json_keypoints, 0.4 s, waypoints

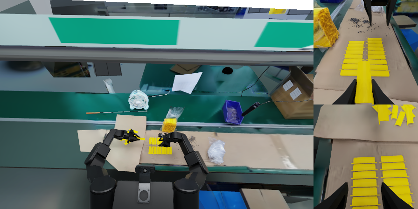R 439 -82 136, 2 71 -70, 100 -4 -2, 45. L 481 103 132, 1 -93 -36, -100 0 -1, 20. Camera -127 -50 1264, 67 0 -75, 1 -100 1
{"right": {"points": [436.8, -167.3, 220.4, 406.3, -80.5, 136.8, 471.4, -83.1, 135.7]}, "left": {"points": [480.0, 215.4, 174.9, 460.6, 103.4, 131.5, 500.7, 103.5, 131.9]}}

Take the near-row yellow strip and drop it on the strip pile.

{"right": {"points": [436.5, -199.7, 237.6, 407.0, -113.8, 152.5, 473.4, -116.5, 152.6]}, "left": {"points": [504.5, 306.7, 151.8, 531.3, 201.1, 100.4, 550.2, 207.9, 100.2]}}
